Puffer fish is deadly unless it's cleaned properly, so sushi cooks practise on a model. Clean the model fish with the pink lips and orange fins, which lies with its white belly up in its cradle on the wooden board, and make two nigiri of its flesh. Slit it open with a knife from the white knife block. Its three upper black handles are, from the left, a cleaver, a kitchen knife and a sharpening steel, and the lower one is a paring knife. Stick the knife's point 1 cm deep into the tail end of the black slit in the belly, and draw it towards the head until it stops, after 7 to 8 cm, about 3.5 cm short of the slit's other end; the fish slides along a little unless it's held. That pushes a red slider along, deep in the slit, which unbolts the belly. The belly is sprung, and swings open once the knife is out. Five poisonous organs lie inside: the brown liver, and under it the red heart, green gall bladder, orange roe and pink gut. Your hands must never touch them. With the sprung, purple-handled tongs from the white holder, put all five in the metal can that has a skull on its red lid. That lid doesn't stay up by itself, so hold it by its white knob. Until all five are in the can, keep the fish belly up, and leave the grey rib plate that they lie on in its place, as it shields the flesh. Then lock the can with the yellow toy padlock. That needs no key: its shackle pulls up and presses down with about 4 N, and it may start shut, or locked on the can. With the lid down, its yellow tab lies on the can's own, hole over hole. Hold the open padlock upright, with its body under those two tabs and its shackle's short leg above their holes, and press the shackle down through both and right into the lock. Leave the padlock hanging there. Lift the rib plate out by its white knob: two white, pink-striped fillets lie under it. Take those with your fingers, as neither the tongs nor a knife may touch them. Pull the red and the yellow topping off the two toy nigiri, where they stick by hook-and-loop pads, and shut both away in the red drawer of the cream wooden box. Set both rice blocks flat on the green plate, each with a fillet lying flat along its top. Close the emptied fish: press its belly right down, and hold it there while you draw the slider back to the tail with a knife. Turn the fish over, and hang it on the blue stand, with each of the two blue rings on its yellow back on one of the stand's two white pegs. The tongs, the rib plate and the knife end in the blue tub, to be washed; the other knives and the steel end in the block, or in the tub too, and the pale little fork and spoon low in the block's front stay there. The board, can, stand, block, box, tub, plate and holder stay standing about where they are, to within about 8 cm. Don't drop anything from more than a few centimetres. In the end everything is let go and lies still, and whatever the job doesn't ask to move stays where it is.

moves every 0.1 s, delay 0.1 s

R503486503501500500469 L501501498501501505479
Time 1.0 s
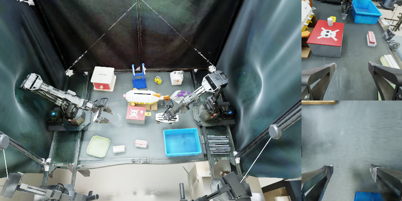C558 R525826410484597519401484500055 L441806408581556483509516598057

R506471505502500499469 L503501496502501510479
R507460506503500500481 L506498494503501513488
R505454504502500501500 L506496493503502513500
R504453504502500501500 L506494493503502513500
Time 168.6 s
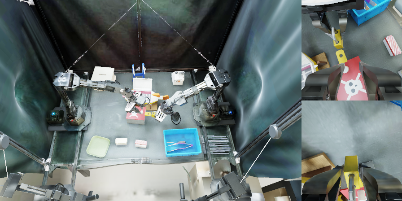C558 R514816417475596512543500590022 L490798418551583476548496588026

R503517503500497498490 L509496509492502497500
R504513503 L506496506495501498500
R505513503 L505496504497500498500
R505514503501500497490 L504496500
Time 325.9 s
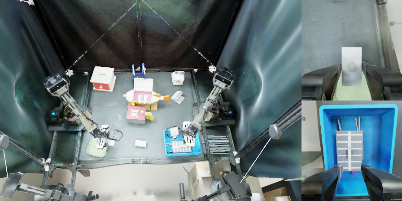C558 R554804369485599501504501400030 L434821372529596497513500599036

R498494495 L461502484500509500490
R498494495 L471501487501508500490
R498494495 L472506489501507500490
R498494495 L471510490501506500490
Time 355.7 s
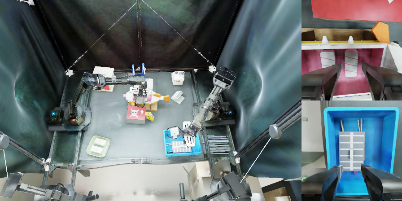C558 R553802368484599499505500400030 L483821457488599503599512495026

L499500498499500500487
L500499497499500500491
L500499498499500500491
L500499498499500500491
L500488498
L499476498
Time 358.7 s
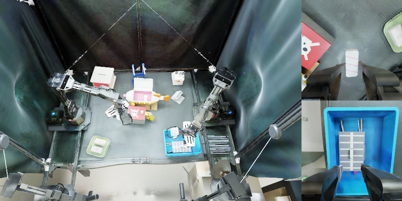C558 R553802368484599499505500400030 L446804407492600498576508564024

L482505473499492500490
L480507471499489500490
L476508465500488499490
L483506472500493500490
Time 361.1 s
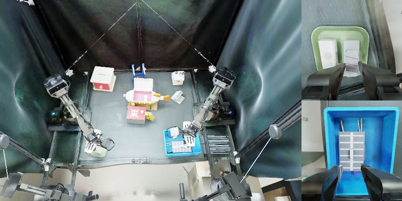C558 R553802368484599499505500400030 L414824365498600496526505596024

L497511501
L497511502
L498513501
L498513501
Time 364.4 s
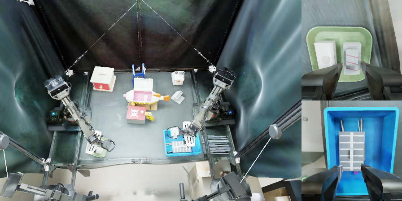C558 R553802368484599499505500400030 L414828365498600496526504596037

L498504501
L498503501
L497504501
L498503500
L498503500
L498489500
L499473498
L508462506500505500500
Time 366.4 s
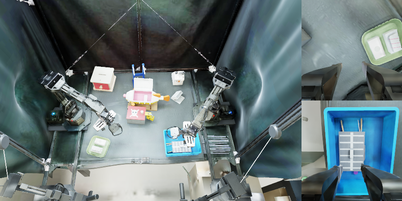C558 R553802368484599499505500400030 L435806396501600500570500571037

L526488533501513498500
L526491533501514498500
L526493533501514498500
L525494533501513499500
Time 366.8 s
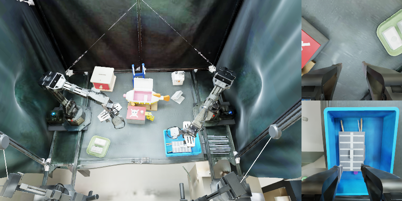C558 R553802368484599499505500400030 L443802408504600500582497557037

L526495532501514499500
L527495533501514499500
L526496532501513499500
L525496533501513499500
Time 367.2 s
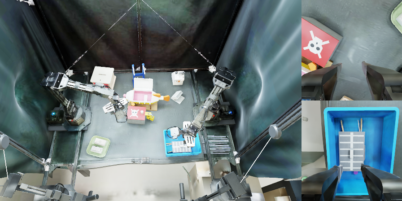C558 R553802368484599499505500400030 L451801419505600501591495541037

L526498534500514499500
L525498533500513498500
L525498533500513498500
L526498533500514498500
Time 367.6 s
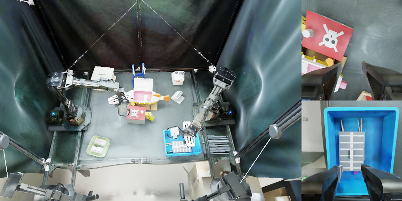C558 R553802368484599499505500400030 L459800431507600501597493524037

L526499533500513498500
L527499533500513498500
L528499532500513498500
L528499532500513499500
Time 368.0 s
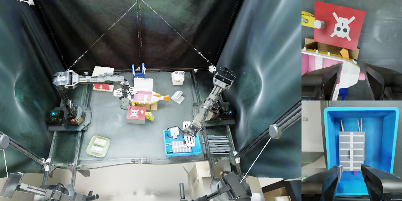C558 R553802368484599499505500400030 L468800442509600500599491506037

L531502528500511499500
L535503525500509499500
L528503517500506499500
L531504511500503499500
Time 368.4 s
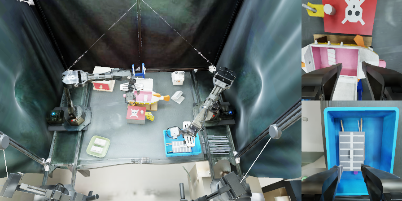C558 R553802368484599499505500400030 L478801451510600500599490494037

L534505509
L527505505
L524505503
L524505503
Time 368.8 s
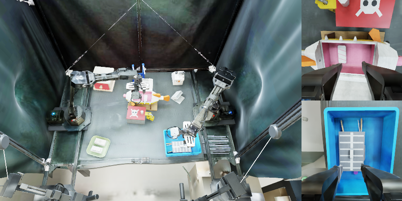C558 R553802368484599499505500400030 L487804454510599500599490494037

L523506502
L519504501
L513506499
L508505499
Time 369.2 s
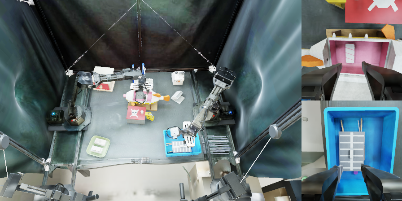C558 R553802368484599499505500400030 L492807455510600500599490494037

L506506498
L505507498
L505507497
L503509497
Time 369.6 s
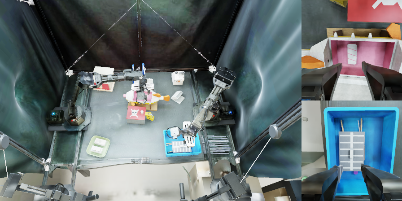C558 R553802368484599499505500400030 L493809456511599500599489494037

L503508496
L501507497
L501504496
L501501495
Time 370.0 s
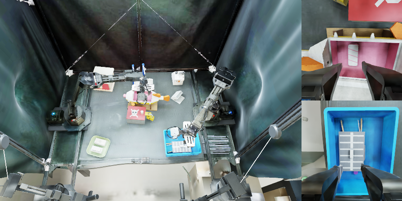C558 R553802368484599499505500400030 L494810456511599500599489494037

L500503496
L501501496
L501501496
L501501497
L501501496
L501501495
L501501496
L501501495
L501501496
L501501496
L501500496
L501501496
L501502496
L501501496
L501501496
L501501496
L500501496
L501501497
L501501496
L501501496
L501501496
L501501496
L501504496
L501507496
L501507495
L501508495
L501509495
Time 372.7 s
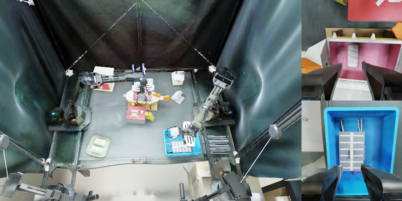C558 R553802368484599499505500400030 L494812456511599500599489494037

L501508495
L501508495
L501509494
L501509494
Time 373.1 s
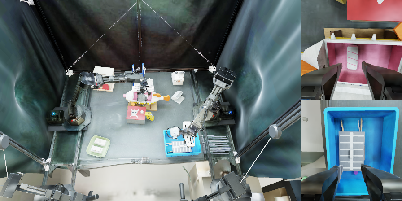C558 R553802368484599499505500400030 L494815456511599500599489494037

L501509494
L501509495
L501507496
L501509495
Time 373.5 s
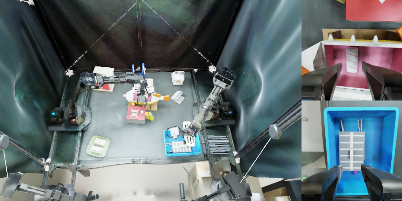C558 R553802368484599499505500400030 L494818456511599500599489494037

L501510495
L501509495
L501508495
L501508495
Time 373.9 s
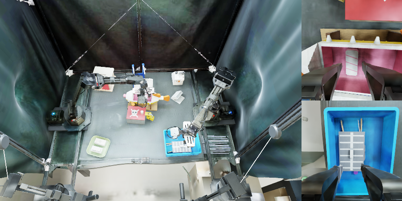C558 R553802368484599499505500400030 L494820456511599500599489494037

L501508495
L500506495
L500500500500500500500
L500500500
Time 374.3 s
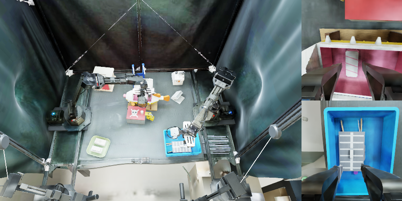C558 R553802368484599499505500400030 L494821456511599500599489494038

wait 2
L500501498500500500477
L500500499500500500477
L500500499500500500486
L500500498499500500491
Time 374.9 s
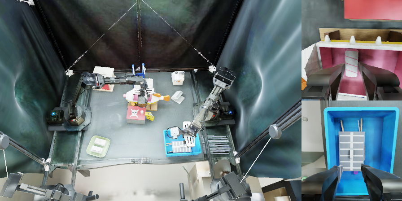C558 R553802368484599499505500400030 L494821456511599501599489494024

L500500498499500500491
L500500498499500500491
L500489498
L500477498
L501463498
L504451499
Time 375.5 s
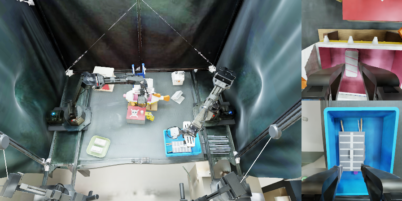C558 R553802368484599499505500400030 L493818456508600500599492494024

L497444491500495497490
L487445481500491498490
L481459472501488497490
L475479466500488498490
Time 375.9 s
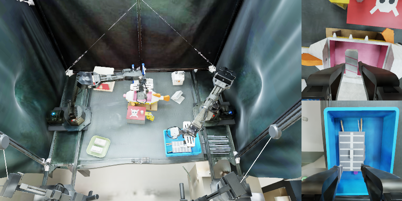C558 R553802368484599499505500400030 L489803452509600501599491505024

L473492463500488499490
L482495476500492499490
L482496477499491499490
L478497474499488500490
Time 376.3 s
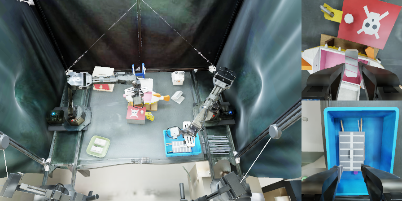C558 R553802368484599499505500400030 L481802443508600502598491518024

L474497469499486500490
L483497475500493499490
L483498476500493499490
L478499475500489499490
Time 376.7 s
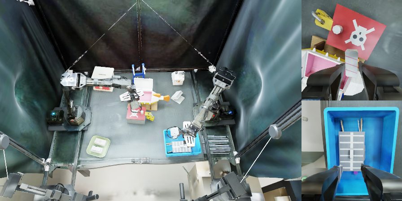C558 R553802368484599499505500400030 L473802435507600503595492531024

L474499469499486499490
L483498476499492499490
L482500477500492500490
L478503475500489500490
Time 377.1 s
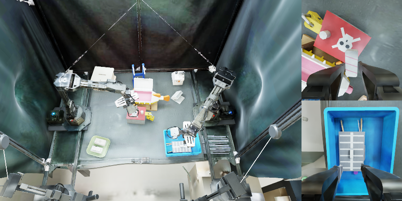C558 R553802368484599499505500400030 L466802427507600504589492545024

L473502468499487500490
L482501476499493500490
L482502478499492500490
L477505475499489501490
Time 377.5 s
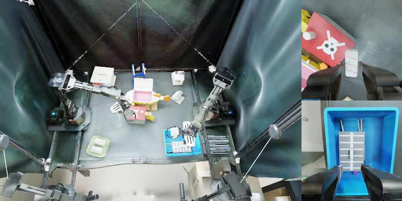C558 R553802368484599499505500400030 L458803419506600505582493557024

L473506469499487501490
L482504476500492500490
L482505477500492500490
L478506476500489500490
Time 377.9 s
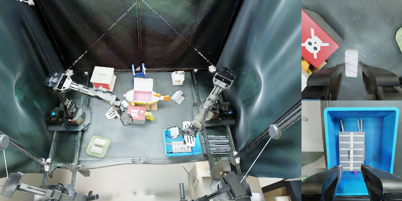C558 R553802368484599499505500400030 L450805411505600505573493568024

L473508470500488501490
L482505477500493500490
L481506478499492501490
L478508476499489501490
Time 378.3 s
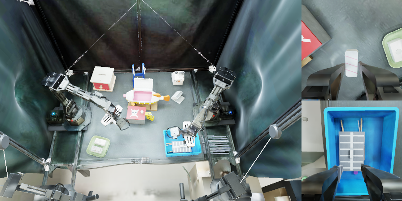C558 R553802368484599499505500400030 L442807403504600506563493577024

L474510470500487501490
L481507477500492500490
L480508478500492501490
L478509477499489501490
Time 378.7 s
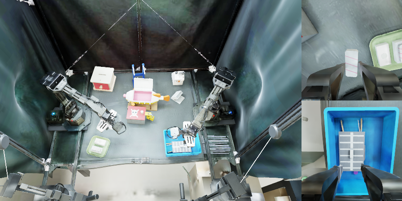C558 R553802368484599499505500400030 L435810395502600506551494586024

L473511470499488501490
L481508478500493501490
L481508479500493501490
L478511476500489501490
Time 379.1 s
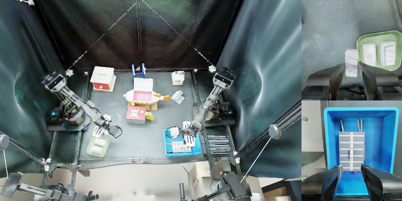C558 R553802368484599499505500400030 L426813386501600505537495593024

L474513471500488501490
L480510479500493501490
L486517488500496501490
L490522493501496501490
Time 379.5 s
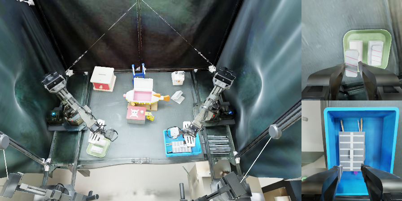C558 R553802368484599499505500400030 L420816379501600504529496596024

L492521494501497501490
L494519497
L497518500
L497517501
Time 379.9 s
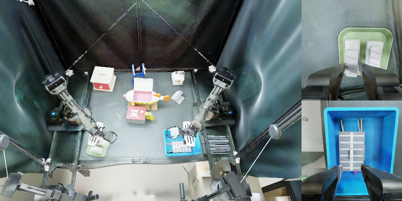C558 R553802368484599499505500400030 L418822378501600504526496596024

L498515501
L498510500
L498510501
L498511501
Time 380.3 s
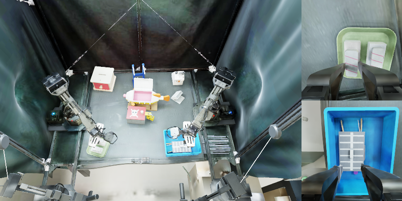C558 R553802368484599499505500400030 L418825378501600504526496597024

L499512501
L498512501
L498509501
L498506501
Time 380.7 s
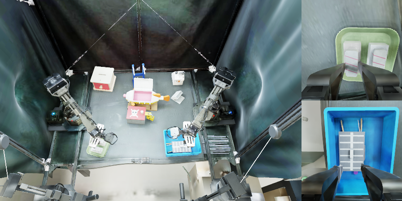C558 R553802368484599499505500400030 L418827378501600504526496597024

L499504501
L498504501
L498504501
L498504502
L499504501
L498503501
L498503501
L499504501
L498503500
L498504501
L499503501
L498503501
L499504501
L499503501
L498503501
L498503501
L498504501
L499503501
L499504501
L498504501
L498504501
L498503501
L499503501
R499497515503501499500 L499503501501500501515
R499493529505501499500 L498503501501500501515
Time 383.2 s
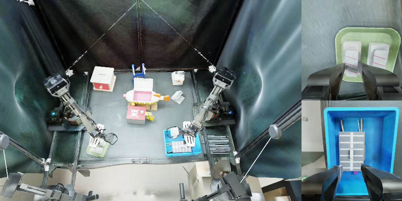C558 R553802369485599500505500400030 L418828378501600504526496597027

R499490540507501498500 L498504501502501502511
R499489544508502498500 L498503500
R499490545509502498500 L499503500
R500490545509502498500 L499503500
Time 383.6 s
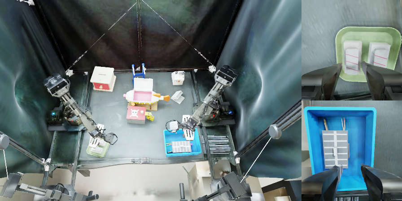C558 R553798382487599508504509401030 L418828378500600505526495597037

R501491545509501498500 L501492499
R501490545509502498500 L501481498
R501491544509502498500 L502472496
R501491544509502498500 L506470504499500498500
